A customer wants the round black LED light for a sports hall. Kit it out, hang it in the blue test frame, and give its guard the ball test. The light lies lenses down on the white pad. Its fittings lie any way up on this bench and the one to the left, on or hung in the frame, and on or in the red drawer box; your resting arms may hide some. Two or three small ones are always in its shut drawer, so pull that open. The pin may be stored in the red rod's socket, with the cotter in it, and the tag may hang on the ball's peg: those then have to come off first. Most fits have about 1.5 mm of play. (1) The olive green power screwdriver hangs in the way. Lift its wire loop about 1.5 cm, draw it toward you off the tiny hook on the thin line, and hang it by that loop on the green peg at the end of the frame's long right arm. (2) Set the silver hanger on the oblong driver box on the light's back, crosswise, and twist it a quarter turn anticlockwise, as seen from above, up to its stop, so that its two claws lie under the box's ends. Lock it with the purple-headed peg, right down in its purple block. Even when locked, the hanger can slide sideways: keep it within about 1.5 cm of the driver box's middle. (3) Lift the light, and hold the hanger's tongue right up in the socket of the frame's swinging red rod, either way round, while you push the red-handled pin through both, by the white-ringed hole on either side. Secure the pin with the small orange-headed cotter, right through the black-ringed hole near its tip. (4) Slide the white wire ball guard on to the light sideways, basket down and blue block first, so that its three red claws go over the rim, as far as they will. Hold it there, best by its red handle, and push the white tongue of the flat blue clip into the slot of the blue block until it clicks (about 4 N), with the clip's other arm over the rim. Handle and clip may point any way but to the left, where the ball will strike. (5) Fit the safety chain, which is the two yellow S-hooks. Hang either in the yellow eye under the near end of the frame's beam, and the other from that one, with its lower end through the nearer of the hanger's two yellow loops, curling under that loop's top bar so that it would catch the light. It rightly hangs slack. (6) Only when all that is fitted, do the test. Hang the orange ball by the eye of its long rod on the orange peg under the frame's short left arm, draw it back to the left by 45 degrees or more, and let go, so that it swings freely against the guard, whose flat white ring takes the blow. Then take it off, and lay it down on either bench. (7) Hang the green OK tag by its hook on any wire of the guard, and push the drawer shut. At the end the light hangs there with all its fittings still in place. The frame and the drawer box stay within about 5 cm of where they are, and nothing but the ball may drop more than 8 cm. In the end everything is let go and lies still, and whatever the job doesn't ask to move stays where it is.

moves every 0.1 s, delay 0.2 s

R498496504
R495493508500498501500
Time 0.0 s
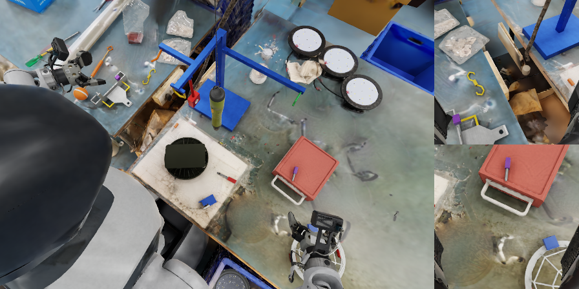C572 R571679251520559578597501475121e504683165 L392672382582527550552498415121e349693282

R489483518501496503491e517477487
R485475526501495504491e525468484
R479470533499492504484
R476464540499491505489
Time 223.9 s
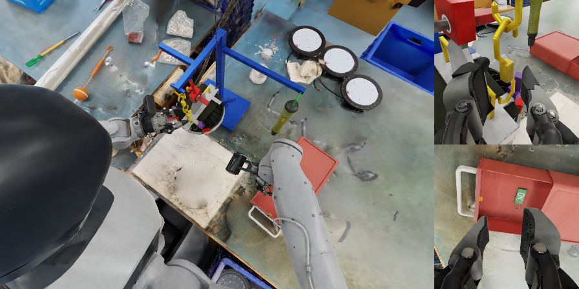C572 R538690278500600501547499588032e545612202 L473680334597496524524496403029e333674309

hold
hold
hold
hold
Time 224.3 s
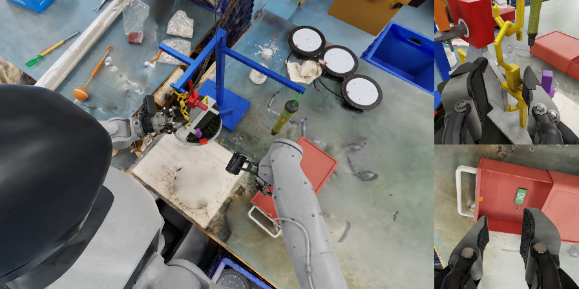C572 R538690278500600501547499588032e545612202 L473680334597496524524496403031e333674309

hold
hold
hold
hold
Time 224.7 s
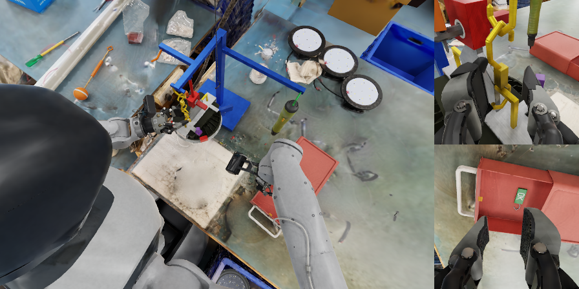C572 R538690278500600501547499588032e545612202 L473680334597495524524496403031e333674309

hold
hold
hold
hold
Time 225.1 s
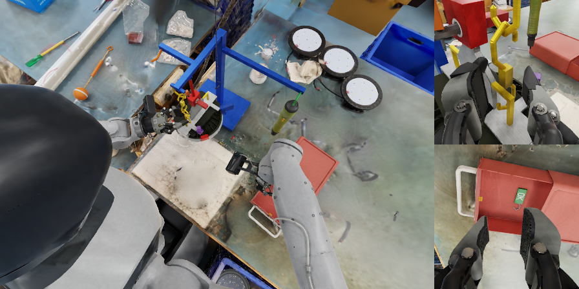C572 R538690278500600501547499588032e545612202 L473680334597495524524496403031e333674309

hold
hold
hold
hold
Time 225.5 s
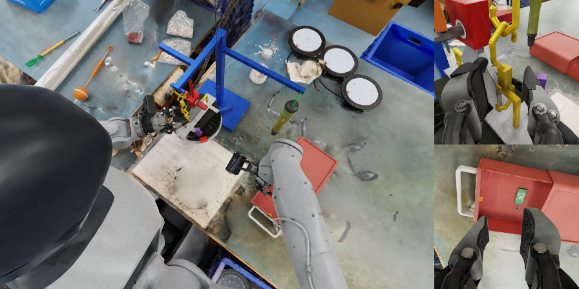C572 R538690278500600501547499588032e545612202 L473680334597495524523496403031e333674309

hold
hold
hold
hold
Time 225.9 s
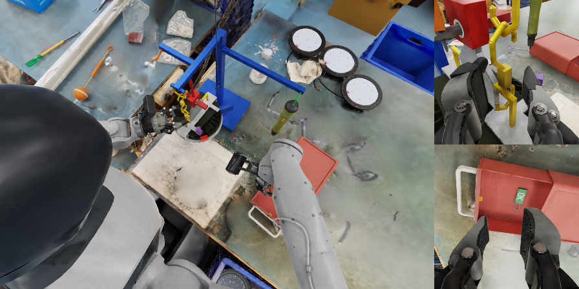C572 R538690278500600501547499588032e545612202 L473680334597495524523496403031e333674309

hold
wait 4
L494500499
L488501497
L476506499498499502500
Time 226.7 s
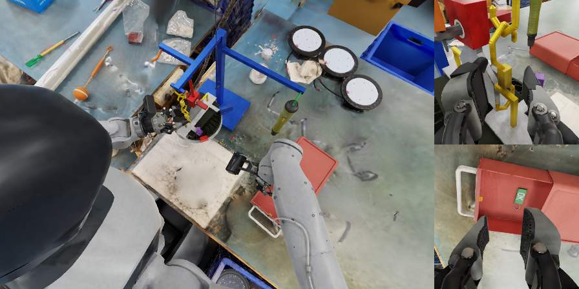C572 R538690278500600501547499588032e545612202 L472679334597495524523496403031e332673309

L467509502496498504500
L465518521489494512500
L466525539483491518500
L467525548482490520500
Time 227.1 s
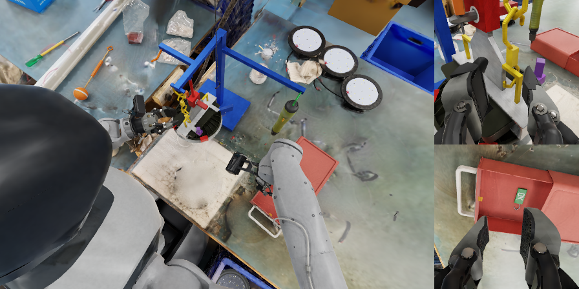C572 R538690278500600501547499588032e545612202 L462682336596501527527492404031e325664309

L467525550481489521500e492469511
L466524551482489520500e496477509
L465523551483489519500
L461522549485489518500
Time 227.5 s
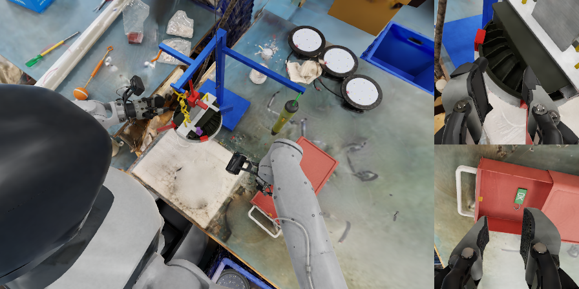C572 R538690278500600501547499588032e545612202 L449693355586537535545475414031e320650314

L459518547487490515500
L455519543489490514500
L453518541491490513500e500490504
L450518537492491512500e499493501
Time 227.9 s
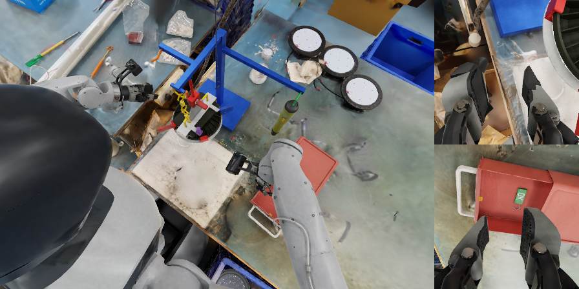C572 R538690278500600501547499588032e545612202 L433702373568564534564470429031e320642318

L448518535493491510500
L445518532495491510500
L443518530496491510500
L442518527496491509500
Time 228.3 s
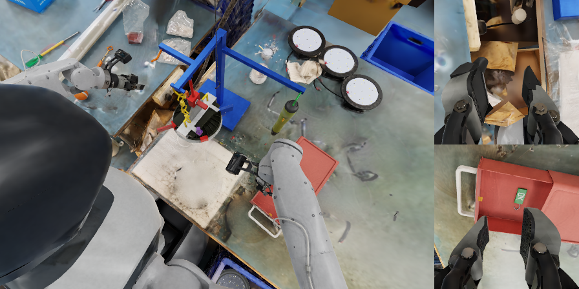C572 R538690278500600501547499588032e545612202 L413709388553578534576474441031e320638319

L440517527497491508500
L439517525498492507500
L438516524499492507500
L437516523499492507500
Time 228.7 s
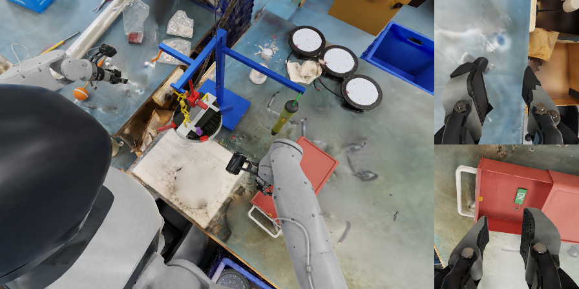C572 R538690278500600501547499588032e545612202 L390716399539585536585482451031e319638318

L437516522499492507500
L437516522499492507500e502502503
L438516523499492507500e505501507
L445513521500492506500
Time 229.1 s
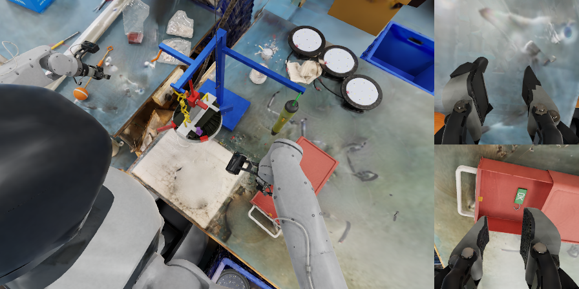C572 R538690278500600501547499588032e545612202 L365722409527588538591489460031e318638317

L450510519500493505500
L460508516500495504500
L468508513500496503500
L481505508500497502500
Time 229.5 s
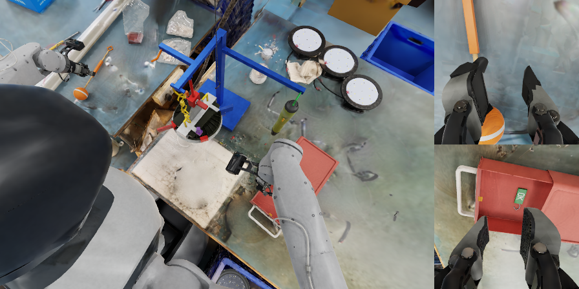C572 R538690278500600501547499588032e545612202 L344727417516590540595497469031e321640320

L488503505
L494501502
L497502500
hold
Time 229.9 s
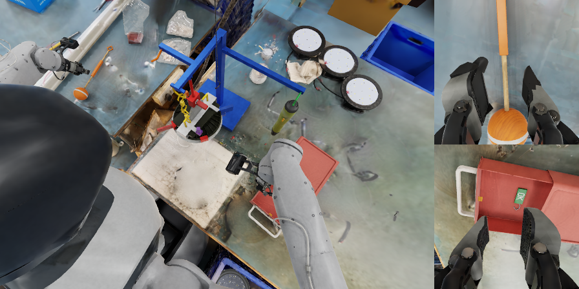C572 R538690278500600501547499588032e545612202 L336729420513591540596499472031e322644321

L499501499
L498501499
L498501499
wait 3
L500506502
L501511505
L505521509
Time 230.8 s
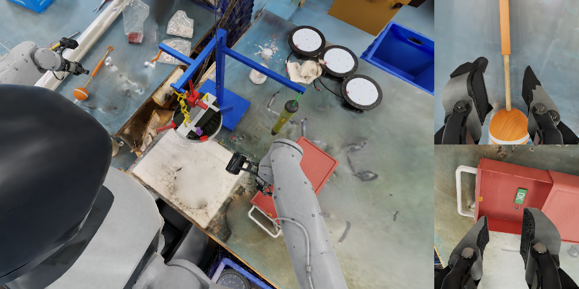C572 R538690278500600501547499588032e545612202 L336729420512591540596500472031e323646321

L507527514
L508527513
L507522512500499499500
L505514510
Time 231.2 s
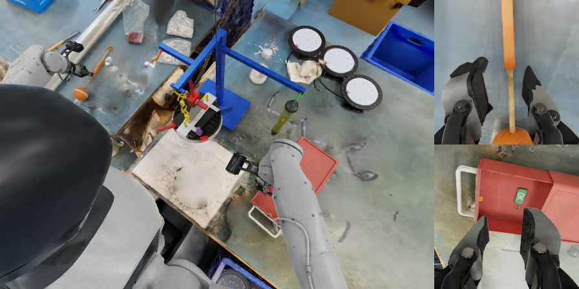C572 R538690278500600501547499588032e545612202 L336739423512591540596500471031e329654324

L505509507
L502504505500500500469
L502501502500500500469
L502499501500500500482
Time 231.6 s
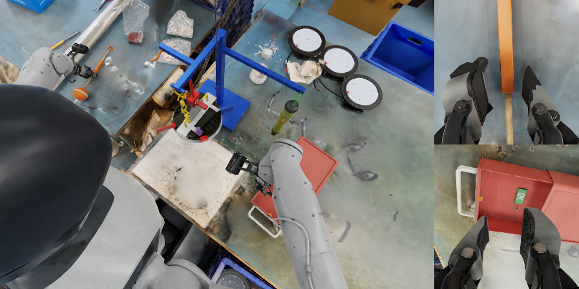C572 R538690278500600501547499588032e545612202 L338745426512591539596500472025e336659328

L501500500500500500489
L500499501501500500489
L500499501501500500489
hold
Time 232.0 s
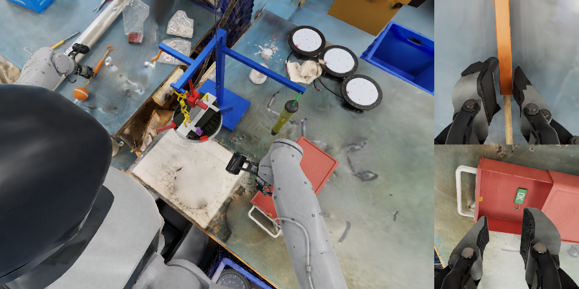C572 R538690278500600501547499588032e545612202 L338745427511591539596500472013e337659329

hold
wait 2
R496496502501500500500 L500494500
R491492505502500501500 L500489500
R481483511504500502500 L508479495503503495490
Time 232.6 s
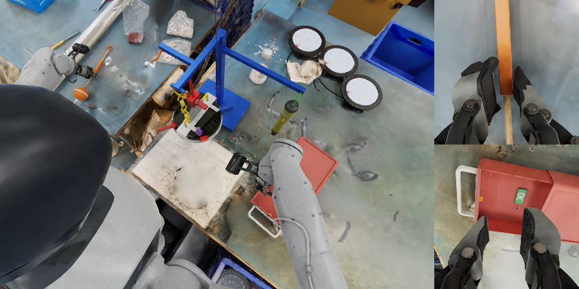C572 R538689278500600501547499588032e545612202 L338745427511591540596500472013e336659328

R473475516506501502500e494481505 L517473489507505490490
R463466523508501502500e492476507 L525473479512509485490
R477477514505500500500 L519486480508508489490
R474475516506499501500 L523489472509509488490
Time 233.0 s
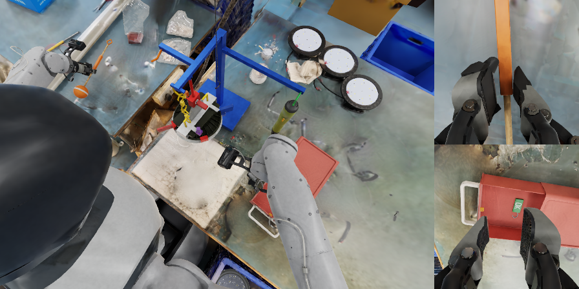C572 R529682283497600507549495587032e544608203 L345734425525584547594491467013e327653322

R463467522508501503500 L538477471517512479490
R454458528511500502500 L544474462518515476490e482503464
R454459527511500502500 L541479460517514477490e489522462
R454459526510500502500 L541475466518511476490
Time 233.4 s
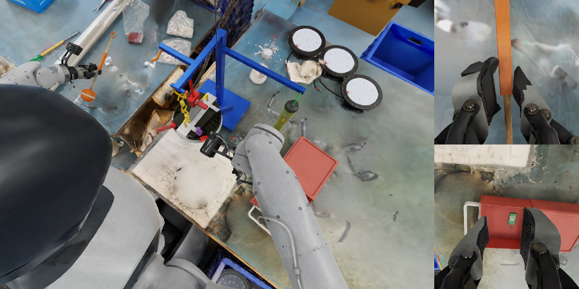C572 R515670292493598517551488585032e541601207 L359724415554563557582476449013e318647312

R454460527511499502500 L544473468518510478490
R454461528512498502500 L545473469518509480490
R454463528513497502500 L547473470518506483490
R454464529514496501500e492492520 L548474470517504485490
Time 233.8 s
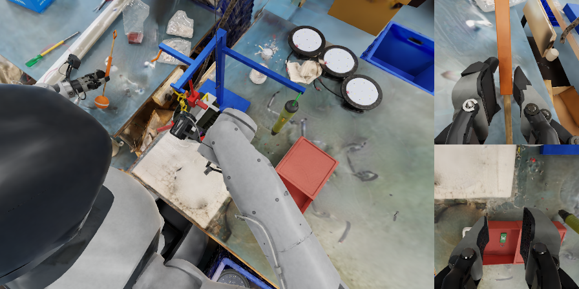C572 R496654303489594532552478582032e537593212 L376714401578525557562469428013e316657299

R454467529516494500500e494497522 L550474468517503487490
R452471530518492500500 L550474469517501489490
R451477531522488498500 L551474469516499491490
R451481531524485496500 L551474470515498492490
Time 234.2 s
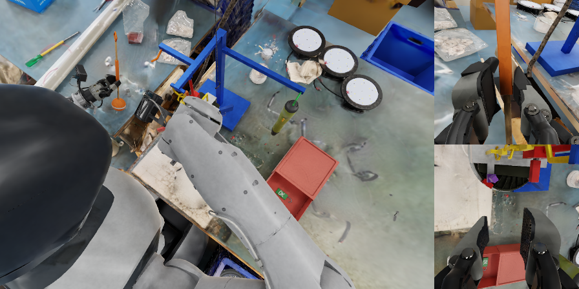C572 R478640316486584552548460578032e533589220 L396703388583494555553479418013e320668289

R456489527524483495500e501511524 L552474469515496494490e524528473
R460493526524483494500e504518526 L552475470515493496490e528529472
R466498520518485496500 L551474470514492496490
R472499515514488497500 L551474470514493496490
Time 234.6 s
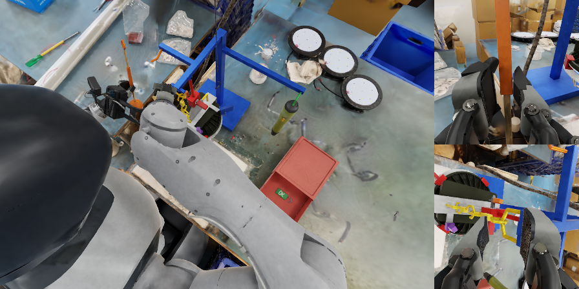C572 R461631330477561576528430565032e531589227 L416694376579475556557494418013e328678280

R483499511510493498500 L546476473513494496490
R490503506505496499500 L541479475511495496490
R496502503502498500500 L533484481508496497490
R499503500 L527487484506497498490
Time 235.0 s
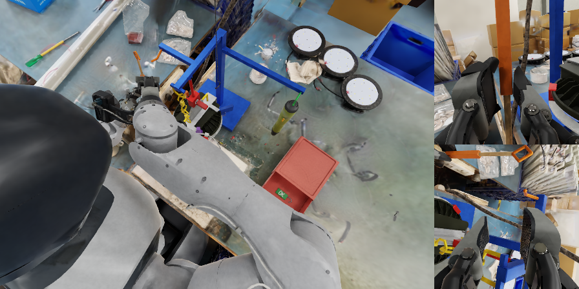C572 R451629337468546583516417553032e531593233 L435685365571461558566508425013e338687272

L518490490505498498490
L512493493503499498490
L506497498
L503499499
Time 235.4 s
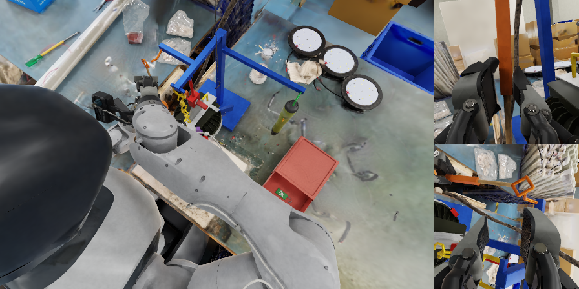C572 R450629337467546583515416552032e531593234 L444680360567454558569513429013e345690271

hold
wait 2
L503500500502500499490
L506501500503499499490
L508502505
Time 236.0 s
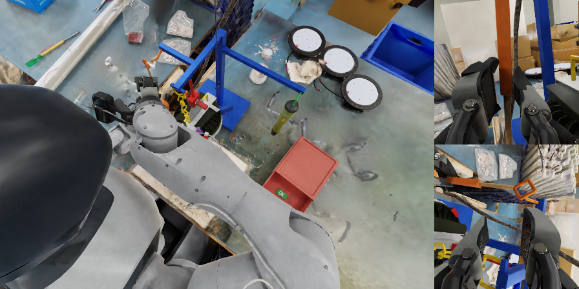C572 R450630337467546583515416553032e531593234 L445680360567453558570513430013e346691271

L509502510
L508503513
L508505513
L508507512
